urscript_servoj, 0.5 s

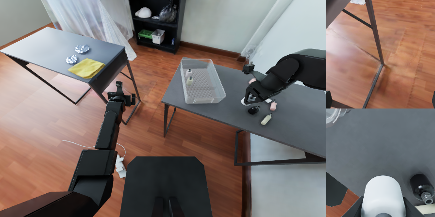R joints -88 68 107 -115 -88 -23 72, 458 -329 93, -1 0 -100, 41 -91 0, 35. L joints 6 -8 -1 86 1 1 -34, 610 259 -72, 85 7 -52, 1 -99 -13, 99. Torso joints 120. Base. Camera 218 25 439, 50 0 -87, 0 -100 1
servoj([-1.5287, 1.1940, 1.8643, -2.0133, -1.5398, -0.4089, 1.2621]) # right
rq_move(167) # right
servoj([0.1014, -0.1363, -0.0181, 1.5070, 0.0103, 0.0117, -0.5858]) # left
rq_move(3) # left
set_torso([0.120])
set_base([0.000, 0.000, 0.0000])

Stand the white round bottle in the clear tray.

servoj([-1.5472, 1.0252, 1.8605, -1.9552, -1.4946, -0.1818, 1.2866]) # right
rq_move(184) # right
set_base([0.000, 0.000, -0.0012])
